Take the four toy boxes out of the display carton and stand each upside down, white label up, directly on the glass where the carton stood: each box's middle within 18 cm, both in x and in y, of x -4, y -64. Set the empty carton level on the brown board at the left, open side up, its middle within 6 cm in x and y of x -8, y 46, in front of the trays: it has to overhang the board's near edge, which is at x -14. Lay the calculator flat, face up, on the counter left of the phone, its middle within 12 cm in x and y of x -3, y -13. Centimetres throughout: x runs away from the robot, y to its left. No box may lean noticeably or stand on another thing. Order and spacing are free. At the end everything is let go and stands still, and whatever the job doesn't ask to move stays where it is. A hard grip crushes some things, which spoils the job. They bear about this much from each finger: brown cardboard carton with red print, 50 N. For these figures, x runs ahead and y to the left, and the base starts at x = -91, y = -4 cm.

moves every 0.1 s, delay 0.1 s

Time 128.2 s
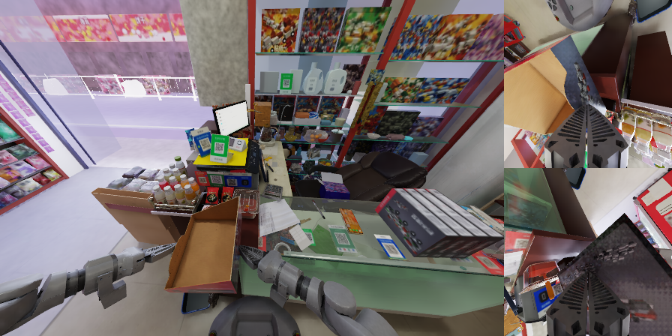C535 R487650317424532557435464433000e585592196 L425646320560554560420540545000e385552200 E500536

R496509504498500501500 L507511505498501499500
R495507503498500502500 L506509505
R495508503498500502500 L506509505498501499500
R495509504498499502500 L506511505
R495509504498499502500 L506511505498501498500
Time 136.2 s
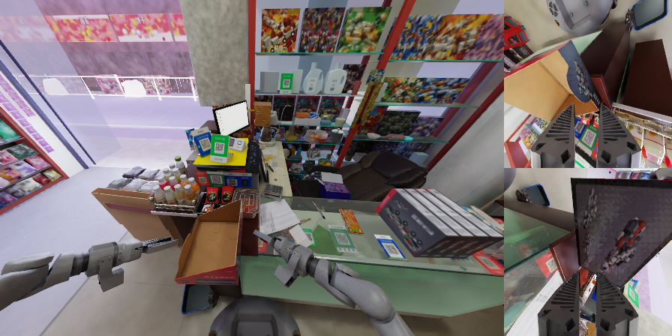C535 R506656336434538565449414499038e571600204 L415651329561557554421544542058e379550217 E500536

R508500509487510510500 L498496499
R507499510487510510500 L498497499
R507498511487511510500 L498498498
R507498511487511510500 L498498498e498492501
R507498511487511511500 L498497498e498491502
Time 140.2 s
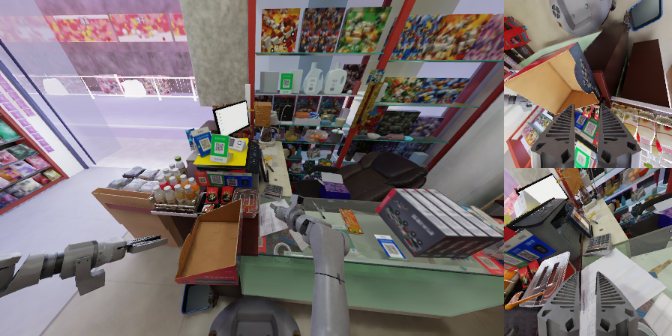C535 R533656379476559577589545493039e524597236 L410640324561557554421544543058e377537215 E500536

R498505510498509508500 L498499498e499493502
R501506511498509507500 L497500498
R497505513497511510500 L496499499
R498504511498509508500 L496498500
R499504511498509508500 L497498499
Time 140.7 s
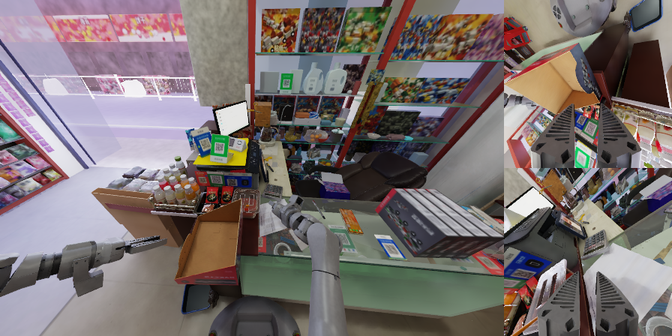C535 R532659384480559578578558476038e525597238 L409640324561557554421544543058e377535215 E500536

R498505513497511510500 L498498499
R498504512498509507500 L498499499
R498504512498509507500 L498499498
R495504514497511510500e502501507 L498498498e499493501
R495503512498509508500 L498499498e499492502
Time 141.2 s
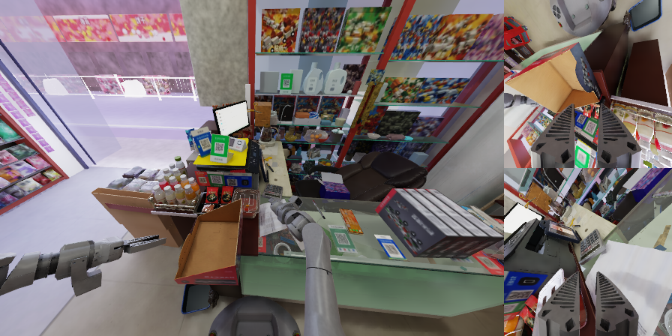C535 R531662389485560579560569459039e525597241 L409638323561557554421544542058e377535214 E500536

R498503511498509507500 L498500498
R495503512498510509500e500500507 L496499499
R494502512498509509500e502501507 L496498500
R498504511498508507500 L497498500
R497502511499507507500 L498499499
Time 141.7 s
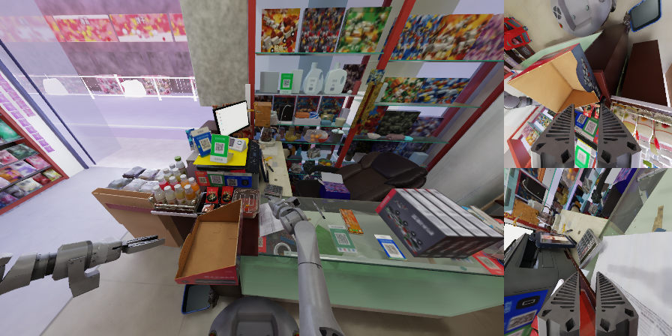C535 R531664393489561579544574449038e525597244 L408638323561557554421544543058e377533215 E500536

R495501511499507507500 L499499499
R497502509498507506500 L499499499
R496501508498506506500e505502505 L498499498
R495500508499505505500e506503505 L498499498
R500502507499505503500 Le499493503
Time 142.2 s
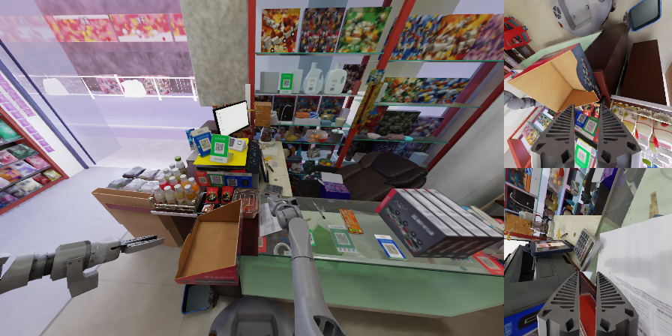C535 R530666397492562578529577442039e525596247 L408637323561557554421544543058e377533214 E500536

R498501507499504504500 Le499493504
R495500507499504504500e506503504 L498500500
R497500506499504504500e510506503 L497499501
R501501504 L497499501
R500501504500502501500 L498500501
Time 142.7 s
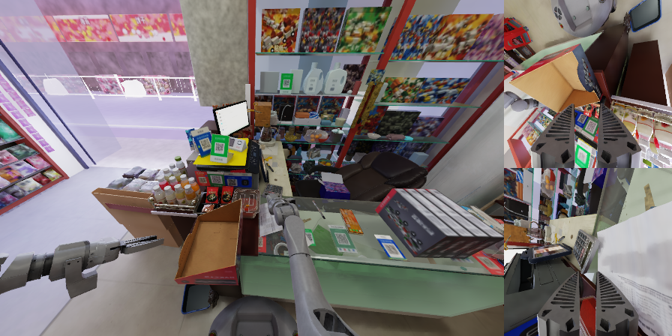C535 R530667399494563578519577439039e527598249 L408637322562557554421544543058e377531215 E500536

R496500505500502502500 L498500500
R496499505500502503500e511506503 L498499500
R497498505500502503500e516508502
R504501504499502500500
R501501504499502501500
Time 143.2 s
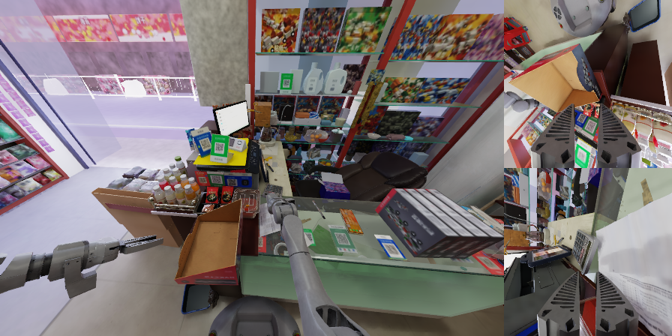C535 R529668400494563577514577438039e531599250 L408637322561557554421544543058e377531215 E500536

R496499504500502502500 Le499494503
R496500503e513506502 Le499494504
R498500504500502502500e517508503
R506502504499502500500 L500499500
R502500504499502501500
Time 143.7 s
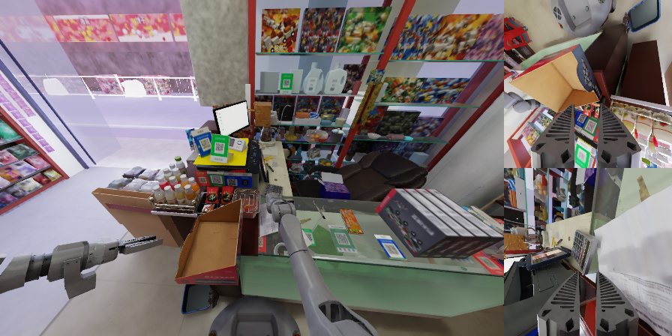C535 R529668401495564577509577437039e534601251 L407636322561557554421544543058e377530216 E500536

R496499504500502502500
R496499504500502502500e509503504
R497499503e513505504
R504500503
R501499502
